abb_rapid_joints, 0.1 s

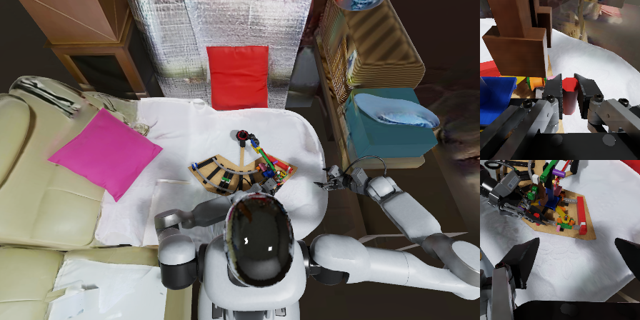R joints -5 -11 -55 107 56 -2 -35, 407 -349 304, 50 54 -67, 78 -62 8, 83. L joints 30 -69 50 -84 -39 7 -8, 448 -198 122, 47 -78 -42, -85 -53 3, 16. Camera -80 34 1396, 47 -1 -88, -2 -100 -1
T_ROB_R: MoveAbsJ [-4.7,-10.5,-54.9,107.4,56.0,-1.5,-34.6], vmax, fine, tool0;
T_ROB_R: g_MoveTo 83.4;
T_ROB_L: MoveAbsJ [29.8,-69.2,50.2,-84.3,-39.2,6.6,-7.6], vmax, fine, tool0;
T_ROB_L: g_MoveTo 16.4;

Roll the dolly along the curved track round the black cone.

T_ROB_R: g_MoveTo 84.1;
T_ROB_L: MoveAbsJ [29.7,-69.3,50.2,-84.0,-39.0,6.8,-7.7], vmax, fine, tool0;
T_ROB_L: g_MoveTo 14.6;
